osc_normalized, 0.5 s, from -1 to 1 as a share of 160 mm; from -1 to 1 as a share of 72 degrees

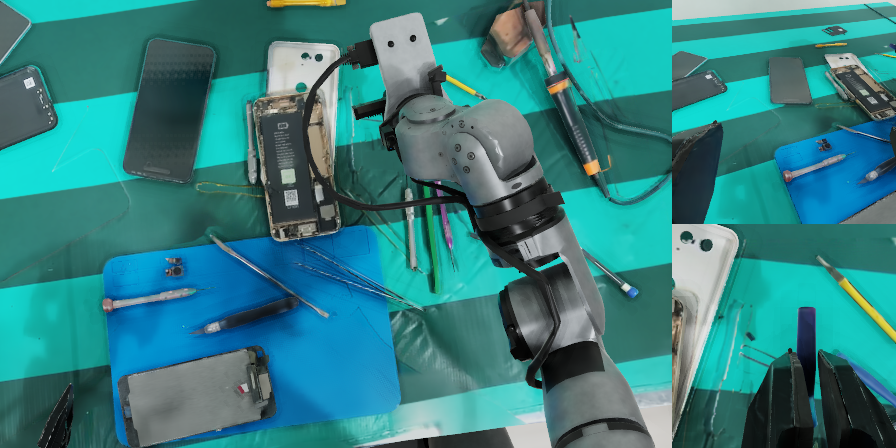R 400 -81 55, 51 4 -86, 13 -99 3, 9. L 166 272 180, 88 -40 -24, -40 -92 7, 80. Camera 148 17 859, 16 -2 -99, -14 -99 0

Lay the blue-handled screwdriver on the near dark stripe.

[-0.305, -0.127, -0.006, -0.022, 0.050, 0.420, 1.00, 0.000, 0.000, 0.000, 0.000, 0.000, 0.000, -1.00]
